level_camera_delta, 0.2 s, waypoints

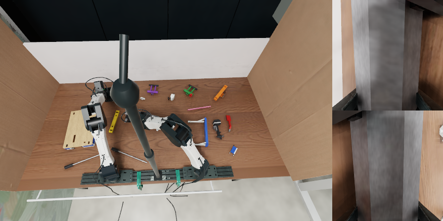R -147 978 534, -7 74 67, 21 -64 74, 50. L -407 977 741, 15 73 67, 13 65 -75, 50. Camera 1010, 0 86 52, 100 0 0

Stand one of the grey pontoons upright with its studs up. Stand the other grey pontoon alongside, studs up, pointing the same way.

R506459501502500502456 L500496500500500500457
